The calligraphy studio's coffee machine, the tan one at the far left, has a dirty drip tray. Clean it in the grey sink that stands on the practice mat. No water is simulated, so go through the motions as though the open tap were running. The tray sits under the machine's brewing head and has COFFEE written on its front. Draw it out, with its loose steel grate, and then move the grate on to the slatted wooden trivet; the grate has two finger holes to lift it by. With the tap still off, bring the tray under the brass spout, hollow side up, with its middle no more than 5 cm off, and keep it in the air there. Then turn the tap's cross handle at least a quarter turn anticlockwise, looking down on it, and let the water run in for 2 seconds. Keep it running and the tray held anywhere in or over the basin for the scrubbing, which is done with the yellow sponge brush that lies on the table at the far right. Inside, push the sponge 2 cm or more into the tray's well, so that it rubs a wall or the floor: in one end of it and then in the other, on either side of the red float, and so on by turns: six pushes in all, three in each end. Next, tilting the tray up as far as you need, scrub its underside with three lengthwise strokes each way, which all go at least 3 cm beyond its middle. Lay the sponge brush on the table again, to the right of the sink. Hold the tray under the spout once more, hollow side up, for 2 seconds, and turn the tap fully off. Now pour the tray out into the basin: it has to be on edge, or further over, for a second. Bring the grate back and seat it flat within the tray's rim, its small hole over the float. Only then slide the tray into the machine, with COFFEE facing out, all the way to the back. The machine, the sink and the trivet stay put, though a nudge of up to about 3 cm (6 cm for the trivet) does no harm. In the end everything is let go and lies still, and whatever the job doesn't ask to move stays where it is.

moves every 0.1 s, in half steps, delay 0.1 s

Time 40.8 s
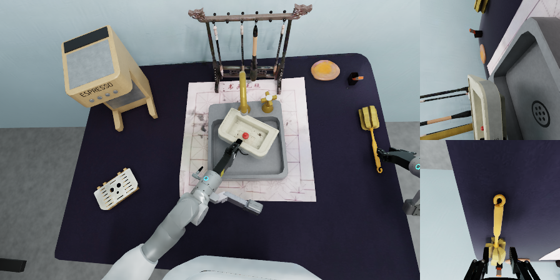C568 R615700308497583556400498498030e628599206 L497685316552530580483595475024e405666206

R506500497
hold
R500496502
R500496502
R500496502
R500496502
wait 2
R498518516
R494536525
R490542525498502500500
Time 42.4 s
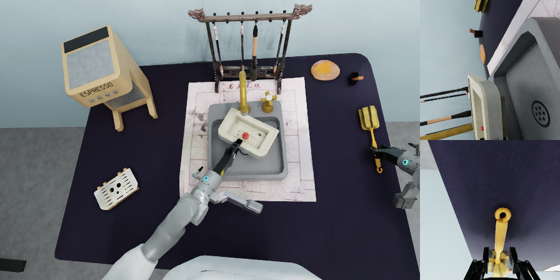C568 R615710313499583556400500498030e628609211 L497685316552530580483595475024e405666206

R499512508
R499514510
R499514508
R497514508
R496510504500502500470
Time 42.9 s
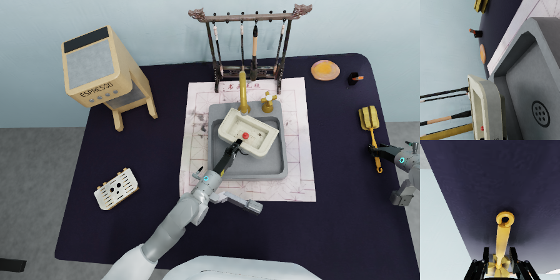C568 R615712316499583556400500499030e627612213 L497685316552530580483595475024e405666206

R496504500500502500470
R498502500500500500482
R498502498498500502489
R500502498498500500491
R500502500500500500491
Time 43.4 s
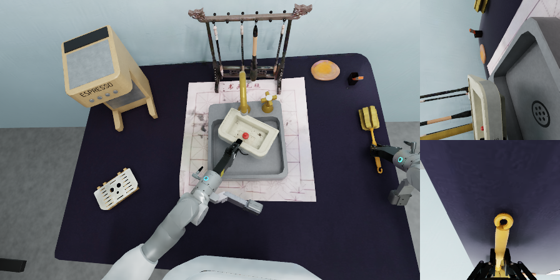C568 R615713316499583556400500499011e627613213 L497685316552530580483595475024e405666206

R500502500500500500491
hold
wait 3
R494478503
R490456505502500504491
R482436518507500505491
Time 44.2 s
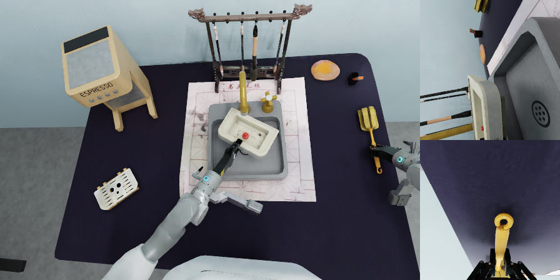C568 R613711316498583555400499499011e627612213 L497685316552530580483595475024e405666206

R474432525507500507491
R469436527507500509491
R471436527507500509491
R470434525507500509491
R470436525507500507491
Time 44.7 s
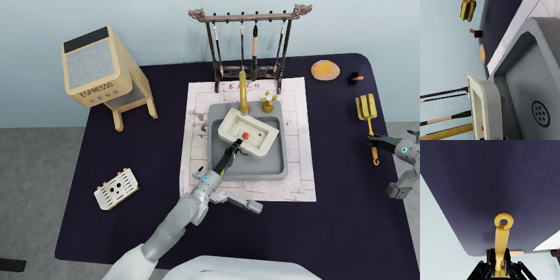C568 R605697321491580559400490498011e628608212 L497685316552530580483595475024e405666206

R472438525507500507491
R469434527509500509491
R470436525509500509491
R470438523507498509491
R468436525507500509491
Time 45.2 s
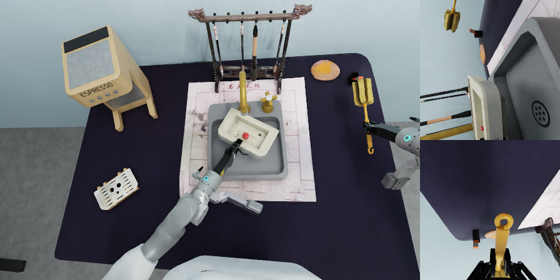C568 R597682326484576563402482497011e628606211 L497685316552530580483595475024e405666205

R469436527507500507491
R482462516495534535491 L498502482498500500490
R495484509486568562491 L495502466
R504498502479580570491 L493504454496500502490
R506502497477582571491 L493504454
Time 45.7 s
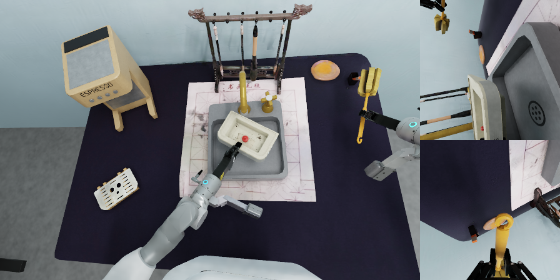C568 R591673330480573566417451528011e628606212 L496685312552531580483595474024e404664203

R506500499479582570491 L495504452
R504500498479580570491 L493504452498500502490
R504502496477580571491 L495506452
R504502496477580571491 L495504454496500502490
R477486488483544548491 L497504470
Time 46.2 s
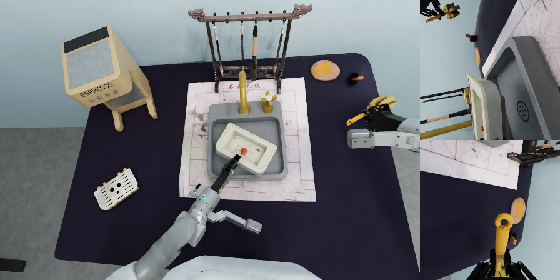C568 R592673330481573566503433575011e628606211 L494686301551533580482594472024e400660196

R452474479489508527491 L499500488
R439464476492496521490
R462474486495498513490
R460474484493498513491
R448472479490498519491
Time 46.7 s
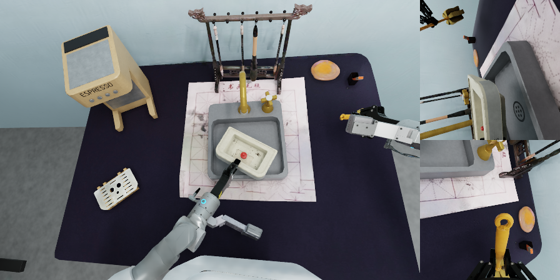C568 R581668325469573561525445579011e628605211 L494686299551534579481594471024e399659195

R439464478492498521491
R462474486495498513491
R460474482493498513491
R448470479492498519491
R437464476492496521491
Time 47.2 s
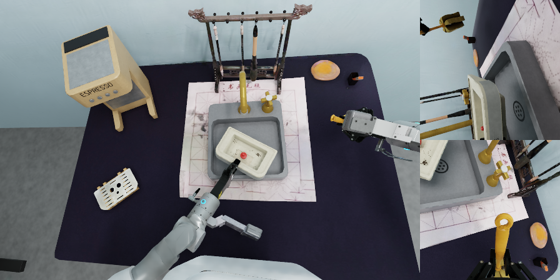C568 R568662320457572555532455584011e628604211 L494686299551534579481594471024e399659194

R460476484493498513491
R456476484493498515490
R444470480492496519491
R435466474490496521490
R458476482493498515491
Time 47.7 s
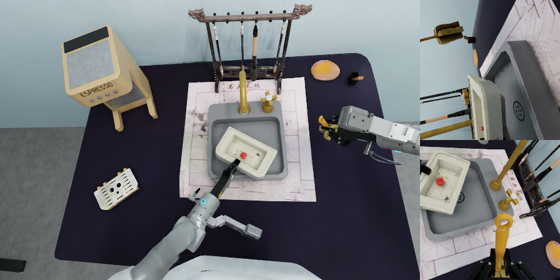C568 R555655315444568548536468587011e628605212 L494686299551534579481594471024e399659194

R456476484495498515491
R446470481494498519491
R435464474490496521491
R458476484493496515490
R456476484495496515491
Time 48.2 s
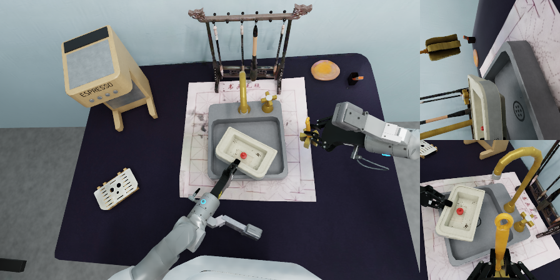C568 R542648310433561542539480590011e628607213 L494686299551534579481594471024e399659194

R446470479492498519490
R435466474490496521491
R456476484495496515490e497522508
R454482485495500513491
R440488480492504517491
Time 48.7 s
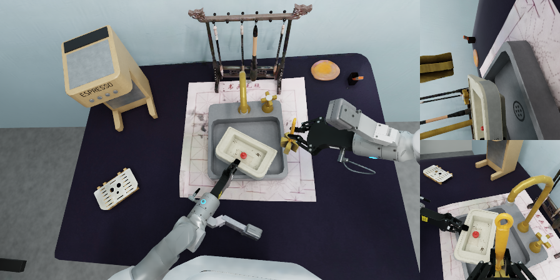C568 R530642306424553538539491591011e627611216 L494686299551534579481594471024e399659194

R431486475492502517491
R452492483495500511490
R461502490499504506490
R463512496500508502491
R463516490498506502491
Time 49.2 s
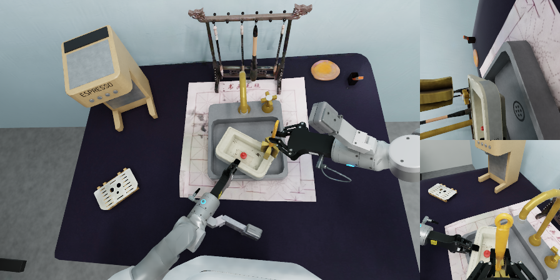C568 R518640303421547540544498590011e626616219 L494686299551534579481594471024e399659194

R469512491498504502491
R475512492498504500491
R479510494498504500490
R481508494
R483508496498502500491
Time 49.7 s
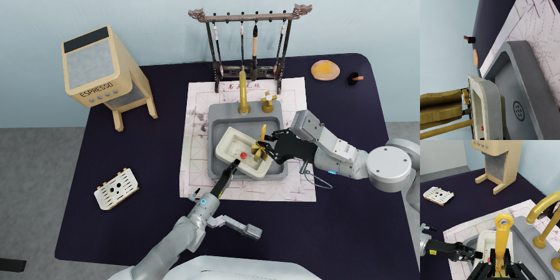C568 R511643303423546543548499587011e624621222 L494686299551534579481594471024e399659194

R485506495500504500490
R485506495
R489506495
R496504496
hold
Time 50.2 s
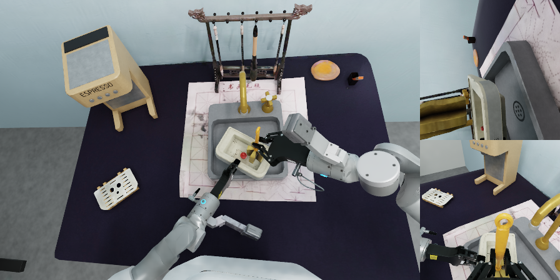C568 R508644302423546545550499587011e623624224 L494686299551534579481594471024e399659194

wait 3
R500532502500502500491
R500560504
R500572502
R498560498
R498554496
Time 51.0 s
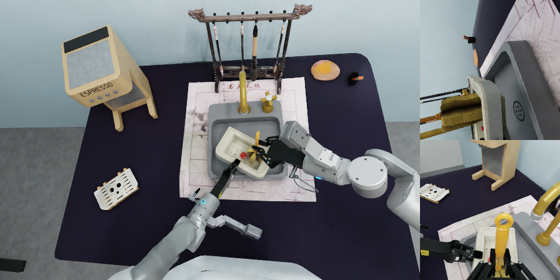C568 R509654303424546546551498586011e622626222 L494686299551534579481594471024e399659194

R502532502
R507512509
R510502515
R512500519
R505470510
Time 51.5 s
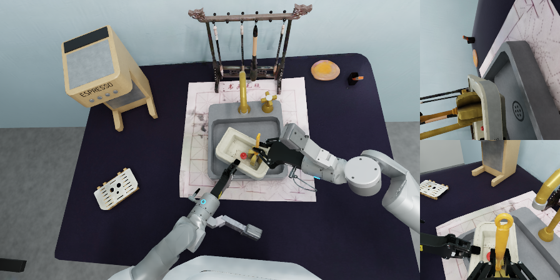C568 R510660304424546545551500586011e622627222 L494686299551535579481594471024e399659194

R500440502
R493422495
R473440511
R450458525
R446468522
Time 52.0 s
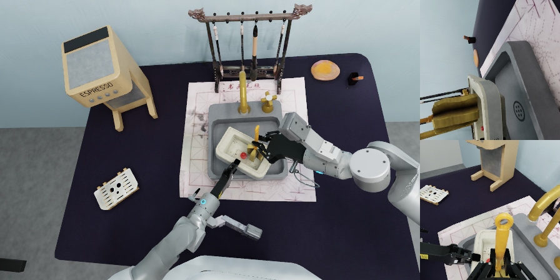C568 R507649306425548546552499586011e620628226 L494686299551534579481594471024e399659194

R442484522
R437500531
R437504529
R461528514
R484556504
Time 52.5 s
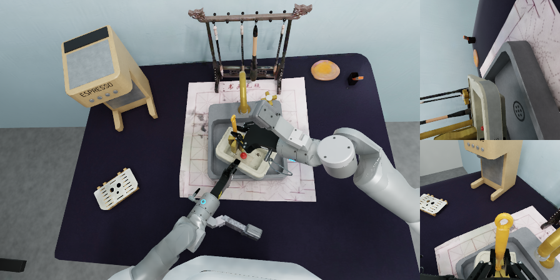C568 R494648313424546546551499586011e610637239 L494686299551534579481594471024e399659194

R496558498
R500546498
R500538500
R504526504
R509512509
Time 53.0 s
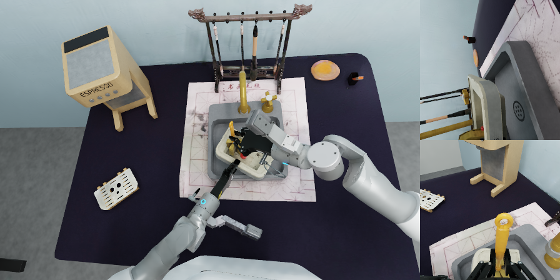C568 R493658313424546546551499586011e609640238 L494686299551534579481594471024e399659194

R514504515
R514502519
R509470511
R502440502
R496422496
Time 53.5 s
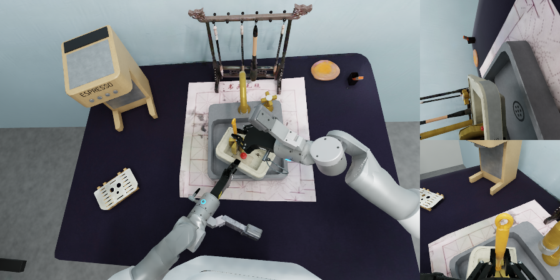C568 R495657315424547545551500586010e610638238 L494686299551534579481594471024e399659194

R516440480
R539456464
R543478468
R547496467
R554506460
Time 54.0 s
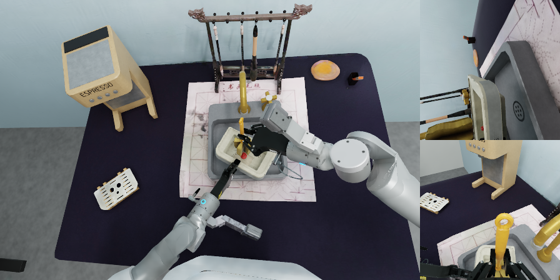C568 R500645309424546545551499586010e615633234 L494686299551534579481594471024e399659194

R556514462
R534540478
R515566492
R503560494
R502546496
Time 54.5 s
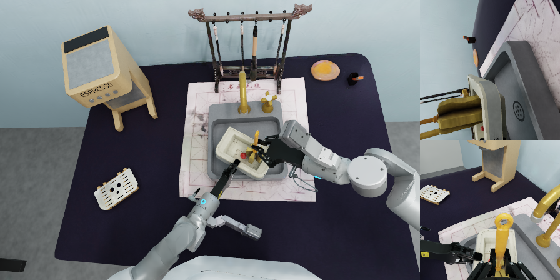C568 R508653303424546546551498586010e622627223 L494686299551534579481594471024e399659194

R500538498
R502526504
R507510509
R510502515
R512500519
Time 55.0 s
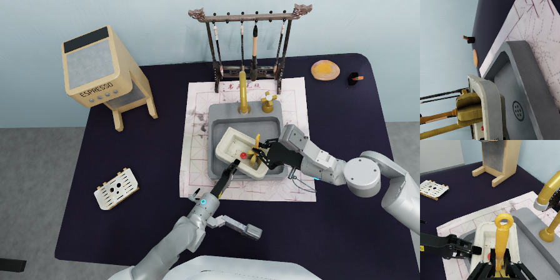C568 R509659304424546545551499586010e622628222 L494686299551535579481594471024e399659194

R505470510
R500440500
R495424494
R473442511
R450458525e460554558
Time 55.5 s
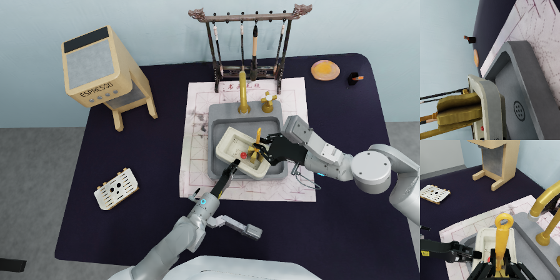C568 R509650305424547545551500586010e621627224 L494686299551534579481594471024e399659194

R446466522e457552555
R442480526
R439498532
R437504529
R461522514
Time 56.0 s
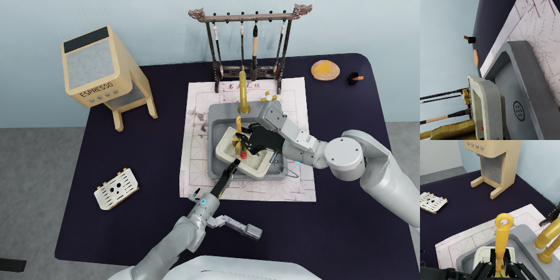C568 R496647311424547546551499586010e612637237 L494686299551534579481594471024e399659194

R484538504
R496546498
R500540498
R500524498
R500520498
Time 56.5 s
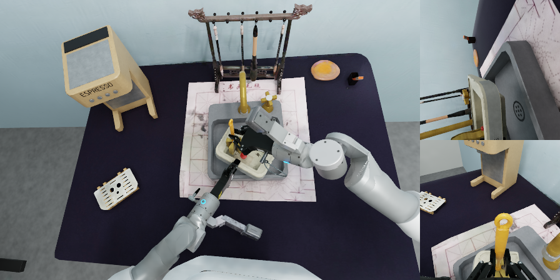C568 R493655313424546546551499586011e609641238 L494686299551534579481594471024e399659194

R500518500
R500520498
R502518500
R502514500
R505508506
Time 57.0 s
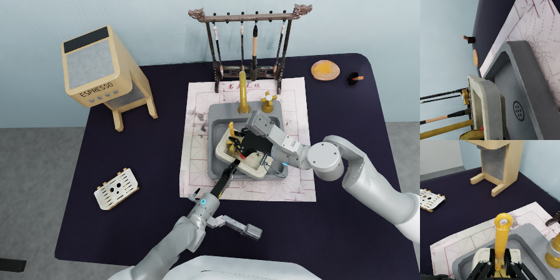C568 R493659313424546546551499586012e609641237 L494686299551534579481594471024e399659194

R507504509
R509502511
R507502507
R505500506
R502500504
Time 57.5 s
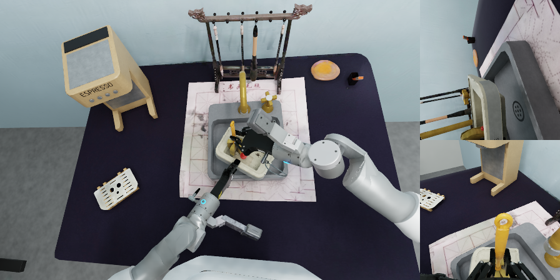C568 R493659314424546545551499586011e609641237 L494686299551535579481594471024e399659194

R502500504
R502500504
R502500504
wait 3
R505502506
R509502513
R507470507
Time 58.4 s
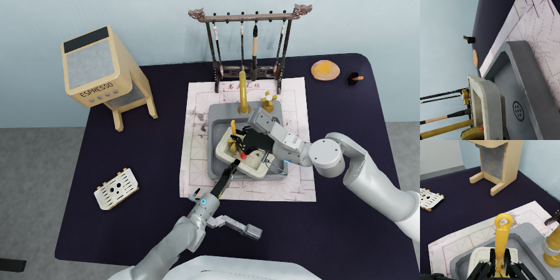C568 R494659315423546545550499586011e609640238 L494686299551534579481594471024e399659194

R502440500
R493424493
R514440476 L500504498
R536456462 L500504498
R541478466
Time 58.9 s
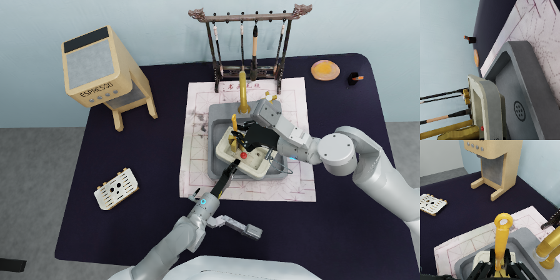C568 R496647312424546545551499586011e611637238 L494685299551534579481594472024e399659194

R545494465
R552506457
R554514460
R532542477
R511566489
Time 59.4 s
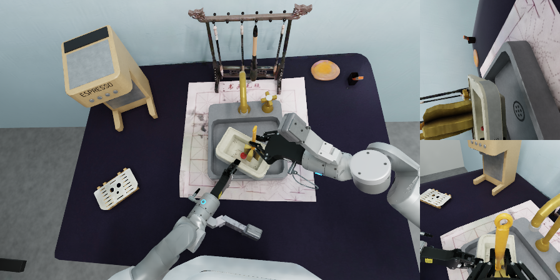C568 R508647304424546546551498586012e621629225 L494686299551534579481594471024e399659194

R501560492
R499544492
R498536496
R502526502
R505510508
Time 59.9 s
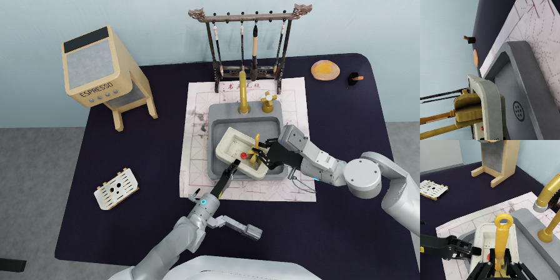C568 R509659303424546546551498586012e621629221 L494686298551534579481594471024e399659194

R507502513
R510500517
R503468508
R496438498
R491422493
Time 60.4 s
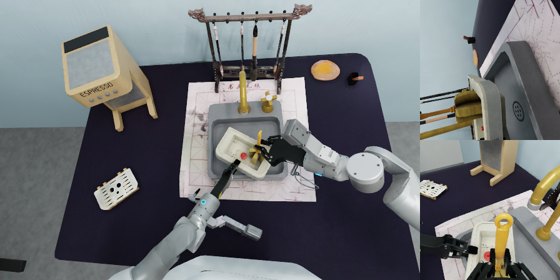C568 R510657305424547545551500586011e621629223 L494686298551534579481594471024e399659194

R471442507
R448458521
R444468518
R440482522
R435500529
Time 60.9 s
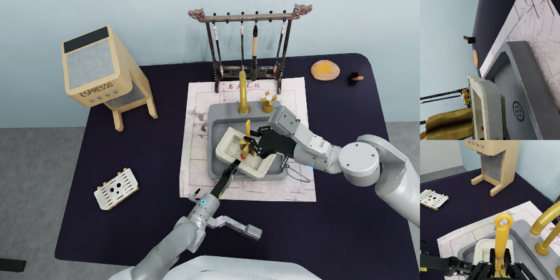C568 R502647309425547546551499586011e616634232 L494686298551534579481594471024e399659194

R434502527
R459528512
R482556502
R493558495
R497546494
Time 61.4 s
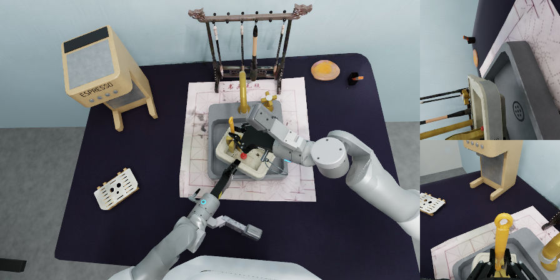C568 R493653313424546546551498586012e609640239 L494686298551534579481594471024e399659194

R498538496
R502526502
R507510507
R511502513
R512500517
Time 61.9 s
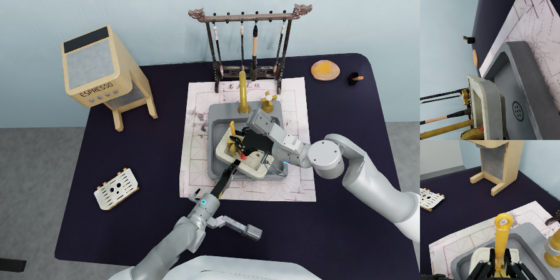C568 R493659314424546545551499586012e609641237 L494686298551535579481594471024e399659194

R505470508
R500440498
R491418491
R491444493
R516464480
